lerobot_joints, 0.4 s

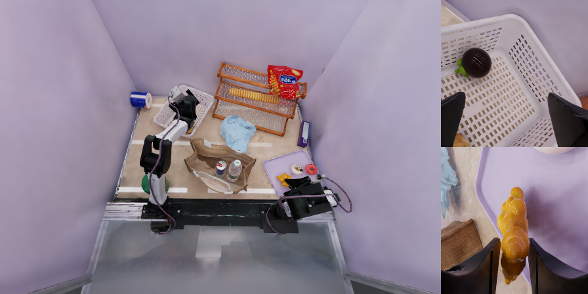R joints -77 72 25 -50 -58 -30, 153 -367 54, 81 24 -53, -36 -51 -78, 28. L joints -18 116 87 11 -38 -38, 579 220 179, 88 39 -27, 47 -78 41, 85. Camera -108 49 967, 45 -4 -89, 0 -100 5
{"right_j1.pos": -76.7, "right_j2.pos": 71.8, "right_j3.pos": 25.2, "right_j4.pos": -50.2, "right_j5.pos": -58.0, "right_j6.pos": -30.1, "right_grip.pos": 33, "left_j1.pos": -18.1, "left_j2.pos": 116.5, "left_j3.pos": 86.7, "left_j4.pos": 10.5, "left_j5.pos": -38.2, "left_j6.pos": -37.5, "left_grip.pos": 100}

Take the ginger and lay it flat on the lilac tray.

{"right_j1.pos": -76.6, "right_j2.pos": 73.4, "right_j3.pos": 23.7, "right_j4.pos": -50.0, "right_j5.pos": -60.0, "right_j6.pos": -29.7, "right_grip.pos": 4, "left_j1.pos": -17.7, "left_j2.pos": 134.5, "left_j3.pos": 114.8, "left_j4.pos": -20.7, "left_j5.pos": -53.9, "left_j6.pos": -63.2, "left_grip.pos": 100}
